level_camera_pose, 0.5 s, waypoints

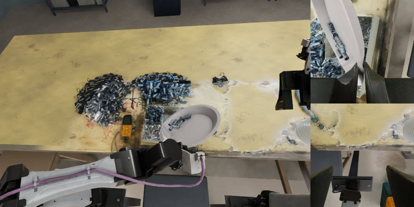R 367 469 252, 2 90 43, 100 -1 -4, 87. L 15 617 183, 61 66 44, 3 53 -85, 9. Camera 772, -9 85 52, 99 10 0
R592617313502590543600499496087 L504654296561566544503553415009

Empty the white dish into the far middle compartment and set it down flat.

L497655299578553533500553415000
